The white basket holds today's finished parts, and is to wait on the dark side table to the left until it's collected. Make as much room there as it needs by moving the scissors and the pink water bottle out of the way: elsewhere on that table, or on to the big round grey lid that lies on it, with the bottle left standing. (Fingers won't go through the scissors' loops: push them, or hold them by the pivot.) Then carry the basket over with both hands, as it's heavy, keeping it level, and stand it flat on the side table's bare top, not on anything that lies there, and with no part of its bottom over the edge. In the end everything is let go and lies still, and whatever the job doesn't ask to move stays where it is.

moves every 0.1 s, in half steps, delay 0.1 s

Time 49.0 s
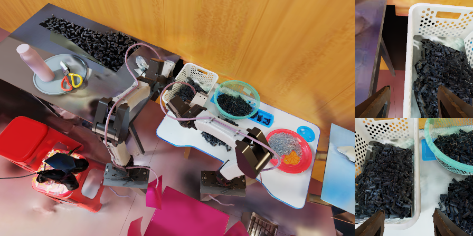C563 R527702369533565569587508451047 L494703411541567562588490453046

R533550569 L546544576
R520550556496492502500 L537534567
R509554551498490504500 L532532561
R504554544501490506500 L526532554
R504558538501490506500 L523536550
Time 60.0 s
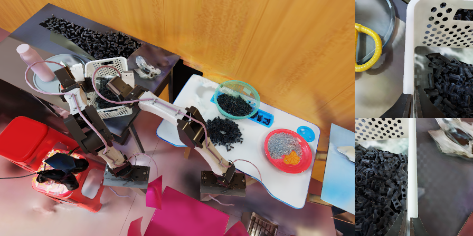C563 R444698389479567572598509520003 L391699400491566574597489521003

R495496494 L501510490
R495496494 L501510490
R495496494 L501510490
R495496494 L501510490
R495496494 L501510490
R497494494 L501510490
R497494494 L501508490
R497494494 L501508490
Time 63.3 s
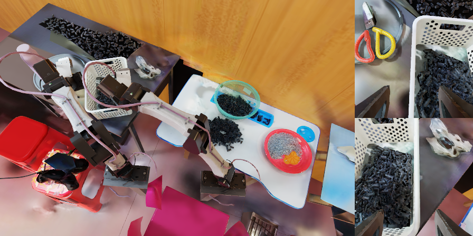C563 R447675373480567572597506522049 L392676386490568572597489524048

R512472497499502508500 L510470495504504504500
R512472497499502508500 L510470495504504504500
R512472497499502508500 L510474495504504504500
R512472499499504508500 L510478495
R512472497499504506500 L508478495
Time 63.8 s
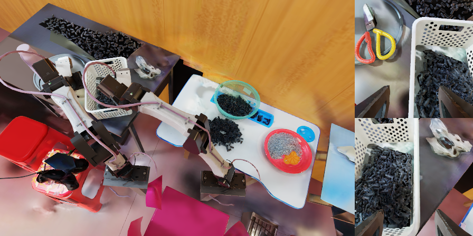C563 R447675373480567572597506522049 L392674386490568573597490523048

R512474499499502506500 L508478495
R512472499501502506500 L508478497
R510478499501502506500 L508478497
R510478499499502506500 L508478497
R510478499499502506500 L508478497
R508478499501502506500 L508478497
R508478499501502506500 L508478497
R508478499501502506500 L508480497
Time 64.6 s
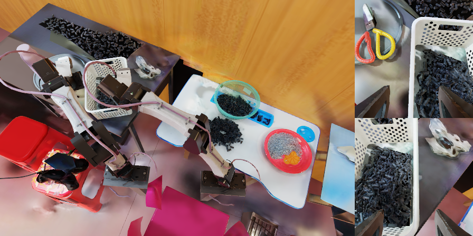C563 R447675373480567572597506522049 L392674385490568573597490523048

R508478499499502506500 L506488497
R508478499501502506500 L502496500
R508478499501502506500
R508478499501502506500 L498504500
R508480499 L498506500
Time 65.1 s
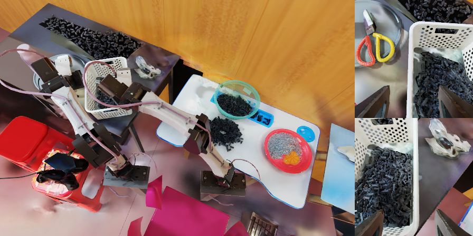C563 R448674373480567572597506521049 L393671385490566574597490521048

R508484499 L498506500
R506488501 L498506500
R506492501 L498506500
R504496502 L498506500
R504496502 L498506500
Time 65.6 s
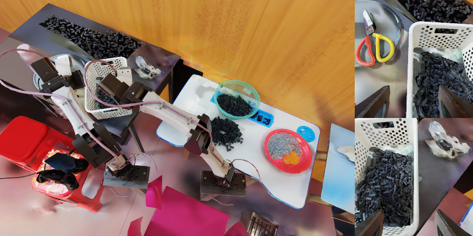C563 R448672372479566572597508521049 L393671385490566574597490521048

R504498502 L498506500
R504496502 L498506500
R504496502 L498506500
R504496502 L498506500
R504496502 L498506500
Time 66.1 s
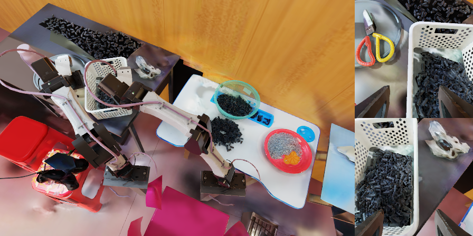C563 R448672372479566572597508521049 L393671385490566574597490521048

R504496502 L498504500
R504496502 L498504502
R504498502 L500504502
R504496502 L500506502
R504498502 L500504502
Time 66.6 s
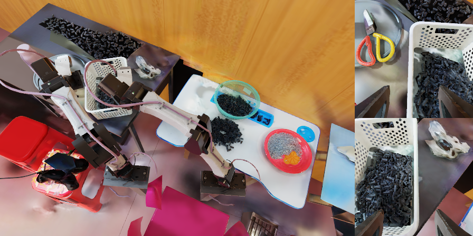C563 R448672372479566572597508521049 L393671385490566574597490521048

done
